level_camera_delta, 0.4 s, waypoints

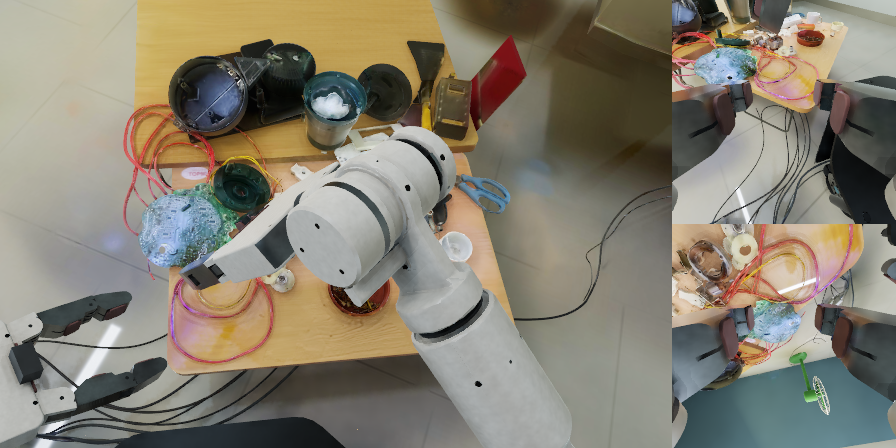R -97 706 284, -45 88 17, -62 -17 -77, 101. L -207 749 160, 69 55 47, 56 0 -83, 102. Base. Camera 813, 11 90 43, 99 -12 0

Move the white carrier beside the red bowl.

R500500500500500500500 L500500500 B483492500
